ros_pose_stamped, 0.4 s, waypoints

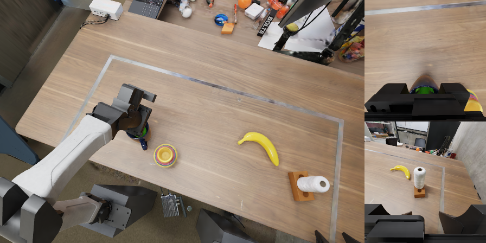R 173 -463 99, 86 18 -49, 26 -96 10, 74. L 302 220 73, 35 -3 -94, -10 -100 0, 25. Camera 160 2 770, 30 10 -95, 32 -95 0
right_pose: {position: {x: 0.1731, y: -0.4629, z: 0.0995}, orientation: {x: -0.851, y: -0.138, z: -0.507, w: 0.024}}
right_gripper: {position: 0.0740}
left_pose: {position: {x: 0.3022, y: 0.2198, z: 0.0735}, orientation: {x: 0.983, y: -0.049, z: 0.177, w: 0.007}}
left_gripper: {position: 0.0252}

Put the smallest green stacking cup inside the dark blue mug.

left_pose: {position: {x: 0.3034, y: 0.2171, z: 0.0706}, orientation: {x: 0.983, y: -0.052, z: 0.176, w: 0.013}}
left_gripper: {position: 0.0374}
